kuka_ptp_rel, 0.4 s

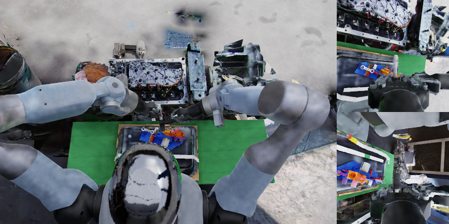R joints -98 -72 33 113 -25 30 57, 324 -8 762, -20 84 -50, -12 49 86, 20. L joints 85 58 -62 -126 153 19 -24, 348 10 777, 12 -49 -86, 20 -84 51, 21. Camera -28 -38 1726, 38 1 -92, 6 -100 1

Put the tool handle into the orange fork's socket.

R: GRIP(0.0)
L: PTP_REL {A1 0.46, A2 2.24, A3 1.20, A4 0.03, A5 0.90, A6 -0.12, A7 2.97}
L: GRIP(21.0)
